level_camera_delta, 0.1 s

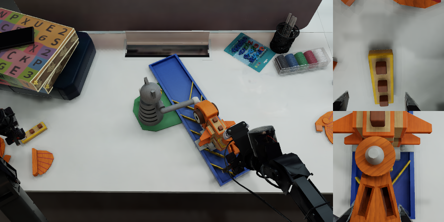R 195 802 277, -23 86 46, 89 -1 46, 41. L -524 868 386, 2 100 9, -60 -6 80, 53. Camera 938, -2 88 47, 100 2 0

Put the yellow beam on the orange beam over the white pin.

R500500500500500500459 L493504495493497501501
